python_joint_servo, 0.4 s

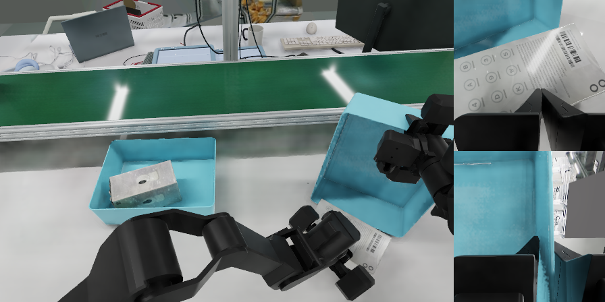R joints -46 88 20 61 13 -85, 395 -331 316, 99 -12 -12, 11 -8 99, 2. L joints -19 145 84 23 -8 -3, 239 -210 98, 41 -67 -62, -87 -49 -5, 0. Camera -20 26 715, 66 1 -75, -2 -100 -3
right.servo_j([-0.808, 1.539, 0.350, 1.070, 0.223, -1.481])
right.gripper.move(0.002)
left.servo_j([-0.324, 2.537, 1.460, 0.399, -0.140, -0.047])
left.gripper.move(0.000)

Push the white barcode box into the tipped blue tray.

right.servo_j([-0.730, 1.478, 0.273, 1.082, 0.304, -1.471])
right.gripper.move(0.000)
left.servo_j([-0.328, 2.533, 1.426, 0.413, -0.137, -0.048])
